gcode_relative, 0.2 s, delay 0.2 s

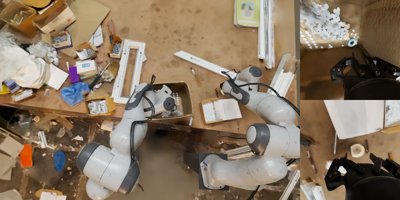R 532 -409 68, -1 0 -100, 8 100 0, 87. L 443 154 138, 32 31 -89, -17 95 27, 34. Camera 174 135 1285, 20 1 -98, 4 -100 0

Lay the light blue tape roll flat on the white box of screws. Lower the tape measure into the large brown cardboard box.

T1 G91 G1 X0.4 Y-0.4 Z0.0 A0.0 B0.0 C0.0 S87.6
T2 G91 G1 X-0.6 Y-0.2 Z-11.1 A0.0 B0.1 C-0.2 S35.1
